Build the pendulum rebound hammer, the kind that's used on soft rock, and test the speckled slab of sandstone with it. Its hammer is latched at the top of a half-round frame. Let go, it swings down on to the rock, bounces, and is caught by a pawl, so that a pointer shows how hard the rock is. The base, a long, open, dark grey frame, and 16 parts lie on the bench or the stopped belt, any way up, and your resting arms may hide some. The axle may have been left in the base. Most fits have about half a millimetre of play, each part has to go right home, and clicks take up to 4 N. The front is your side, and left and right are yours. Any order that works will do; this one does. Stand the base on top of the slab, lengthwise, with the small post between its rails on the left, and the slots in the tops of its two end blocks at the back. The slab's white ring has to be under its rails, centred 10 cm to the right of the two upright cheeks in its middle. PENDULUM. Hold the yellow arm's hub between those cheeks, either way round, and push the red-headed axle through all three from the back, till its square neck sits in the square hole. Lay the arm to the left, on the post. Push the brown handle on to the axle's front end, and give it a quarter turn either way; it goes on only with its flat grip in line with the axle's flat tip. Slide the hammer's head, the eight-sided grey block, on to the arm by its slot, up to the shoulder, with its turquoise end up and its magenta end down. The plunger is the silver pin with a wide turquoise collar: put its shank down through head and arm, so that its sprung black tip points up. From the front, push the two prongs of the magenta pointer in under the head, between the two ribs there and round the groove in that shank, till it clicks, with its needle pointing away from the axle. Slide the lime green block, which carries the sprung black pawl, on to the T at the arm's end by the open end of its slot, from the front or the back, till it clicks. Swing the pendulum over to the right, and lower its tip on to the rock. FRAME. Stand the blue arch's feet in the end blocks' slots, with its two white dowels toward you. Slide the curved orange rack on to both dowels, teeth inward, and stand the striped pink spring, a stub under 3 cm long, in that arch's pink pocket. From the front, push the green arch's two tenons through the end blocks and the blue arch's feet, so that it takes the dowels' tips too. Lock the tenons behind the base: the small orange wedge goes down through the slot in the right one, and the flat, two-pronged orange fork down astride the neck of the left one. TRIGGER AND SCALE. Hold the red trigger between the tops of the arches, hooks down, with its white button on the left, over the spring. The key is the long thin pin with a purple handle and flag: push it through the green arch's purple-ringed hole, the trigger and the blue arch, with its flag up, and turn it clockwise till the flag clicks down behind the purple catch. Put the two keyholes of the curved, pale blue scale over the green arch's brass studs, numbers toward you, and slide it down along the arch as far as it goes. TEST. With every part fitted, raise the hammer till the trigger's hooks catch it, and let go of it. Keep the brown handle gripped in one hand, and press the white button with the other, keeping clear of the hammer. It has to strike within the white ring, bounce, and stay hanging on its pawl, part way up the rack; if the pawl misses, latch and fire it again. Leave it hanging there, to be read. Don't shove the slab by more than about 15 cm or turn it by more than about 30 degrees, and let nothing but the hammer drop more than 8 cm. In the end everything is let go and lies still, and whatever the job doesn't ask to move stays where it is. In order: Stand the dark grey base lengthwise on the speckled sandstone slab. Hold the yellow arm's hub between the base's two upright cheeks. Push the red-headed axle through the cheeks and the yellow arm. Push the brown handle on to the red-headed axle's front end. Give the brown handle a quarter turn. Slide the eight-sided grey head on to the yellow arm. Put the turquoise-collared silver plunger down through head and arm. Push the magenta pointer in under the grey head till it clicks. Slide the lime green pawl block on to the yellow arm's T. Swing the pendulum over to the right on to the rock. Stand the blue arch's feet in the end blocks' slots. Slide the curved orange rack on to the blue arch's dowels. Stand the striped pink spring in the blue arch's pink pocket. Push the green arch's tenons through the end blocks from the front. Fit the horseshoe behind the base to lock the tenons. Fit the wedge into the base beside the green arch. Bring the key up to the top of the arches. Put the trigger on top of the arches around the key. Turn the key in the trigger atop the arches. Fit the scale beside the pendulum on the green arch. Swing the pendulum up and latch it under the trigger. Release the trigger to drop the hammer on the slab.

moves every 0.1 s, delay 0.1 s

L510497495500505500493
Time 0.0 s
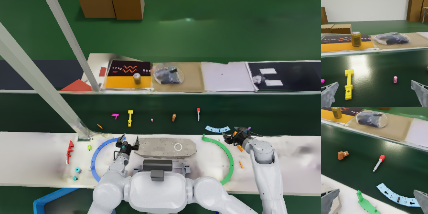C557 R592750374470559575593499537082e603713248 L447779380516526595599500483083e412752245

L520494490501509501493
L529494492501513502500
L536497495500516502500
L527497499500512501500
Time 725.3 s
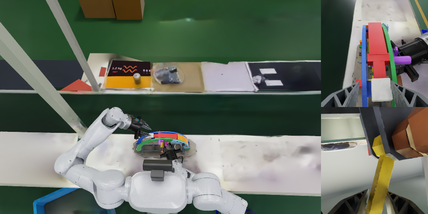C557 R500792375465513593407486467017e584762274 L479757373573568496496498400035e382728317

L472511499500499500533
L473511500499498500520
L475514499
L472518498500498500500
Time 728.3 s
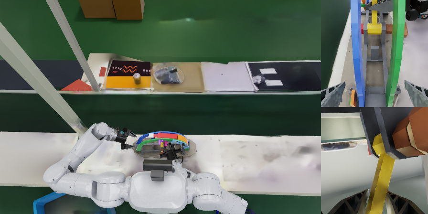C557 R500792375465513593407486467017e584762274 L454790371575567501502499400067e377725303

L508506499
L509507499
L506504499
L505503499
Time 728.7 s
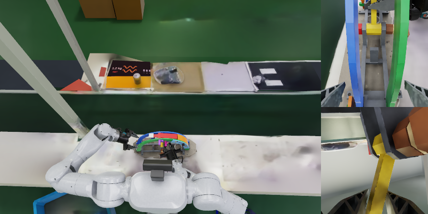C557 R500792375465513593407486467017e584762274 L457793371575567500501499400067e378727304

L505504499
L506505499
L506505499
L505505499
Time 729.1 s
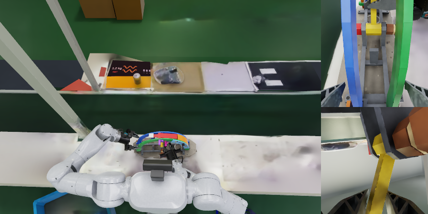C557 R500792375465513593407486467017e584762274 L459794371574567501501499400067e378729304

L503503499500500500493
L501501499500500500493
L500500500500500500486
L500500500500500500486
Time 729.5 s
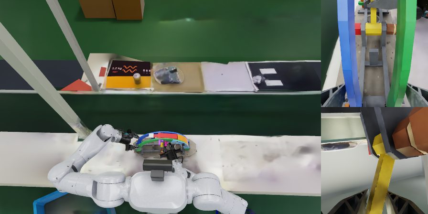C557 R500792375465513593407486467017e584762274 L460795371574567501502499400057e378729304

L500500500500500500486
L500500499500500500486
L500500499500500500493
L500500499500500500493
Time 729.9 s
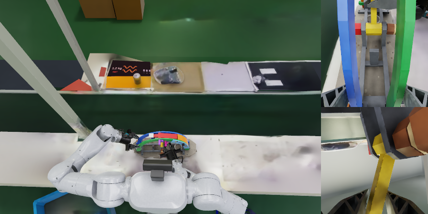C557 R500792376465513593407486467017e584762274 L460795371574567501502500400052e378729304

L500500499500500500493
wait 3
R500500501 L502500501
R499500501500501501500 L503499502
R499500502 L504499503500501500490
R499500502500501501500 L505499505500502500490
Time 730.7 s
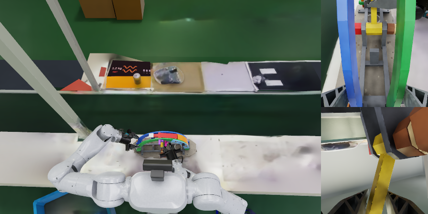C557 R500792376466512593406485468017e584762274 L460795371574567500501499400052e379730305

L505499504
R499500501499501501500 L506499504
L507499505501501499490
R499500501500501501500 L507499504
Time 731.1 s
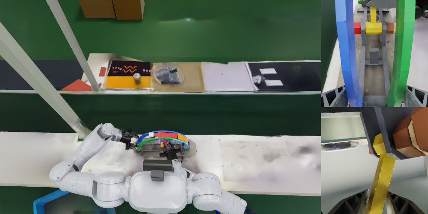C557 R500792376467513594406485469017e583763274 L460795372573568499500499400052e379731306

L507499504
R498499501500501501500 L508499505501502498490
R498499501499502501500 L509500506
R498499501 L509500505
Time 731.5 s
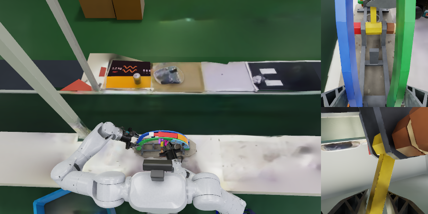C557 R500792377469513594406484471017e583763274 L460795373574568498498499400052e380732307

R500500500 L500500500500500500490
R500500500 L500500500
L498499496
L498498496
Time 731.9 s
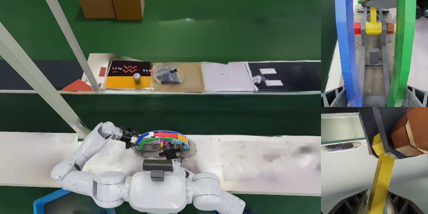C557 R500792377469513594406483471017e582763274 L460795373573568498498499400052e380732307

L499499497e499498499
hold
hold
R503500501500501500504 L502498500
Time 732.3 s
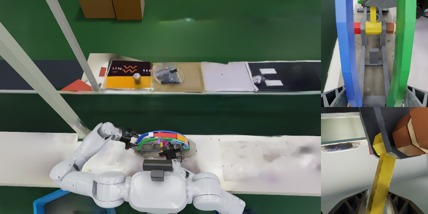C557 R500792377469513594406483471017e582763274 L459795372573568498499499400052e380731306

R505500501 L503498501
R504500501 L503498501
R504500500 L505498502500502499490
R505500500 L506498503
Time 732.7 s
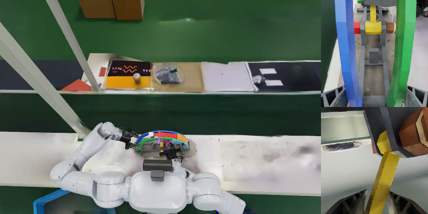C557 R501792377470513594406483472020e582763274 L459795373573568497498498400052e380731307

R505501500 L507498503
R505501500500501499500 L508498502
R504501500 L509498503
R504501500 L509498503
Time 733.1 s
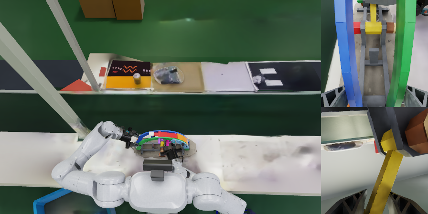C557 R503792378471513595405483473020e583763274 L460795373573568497497498400052e381732308

R504501500 L509498503500502499490
R504501500500501500500 L509499503
R503501500 L508499502
L506499500
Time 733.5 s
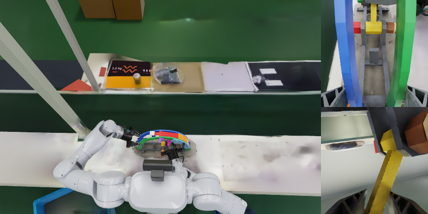C557 R504792378471512595405483473020e584762274 L461795374573568496496498400052e382733310

L505499500
L506499500
L506499500
L505499500
L505499500
L506499500
L506499500
L505499500
L505499500
L506499500
L506499500
L502499499500500499517
L498499497499501500517
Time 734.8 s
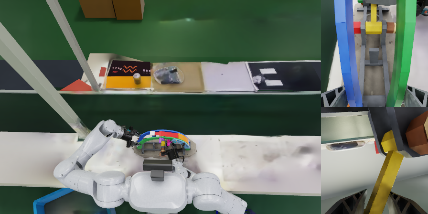C557 R504792378471513595405484474020e584762274 L462795374573568495496498400055e382733309

L494497499500500500512
L492495502
L489484504501500501500
L486474504501500502500
